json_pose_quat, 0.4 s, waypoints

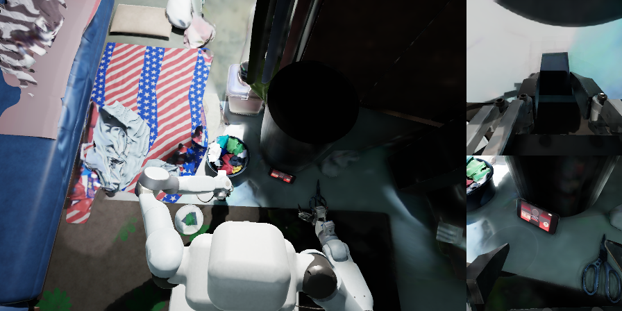R 293 -340 219, 78 20 -59, 26 -97 0, 101. L 331 96 22, 0 0 -100, 3 -100 0, 34. Camera 58 36 1570, 32 1 -95, 6 -100 1
{"right": {"position": [0.293, -0.340, 0.219], "rotation": [0.057, -0.885, -0.116, -0.447], "gripper": 0.101}, "left": {"position": [0.331, 0.096, 0.022], "rotation": [0.002, -1.000, -0.014, 0.001], "gripper": 0.034}}

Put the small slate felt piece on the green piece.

{"left": {"position": [0.334, 0.094, 0.038], "rotation": [0.000, -1.000, -0.016, -0.001], "gripper": 0.020}}
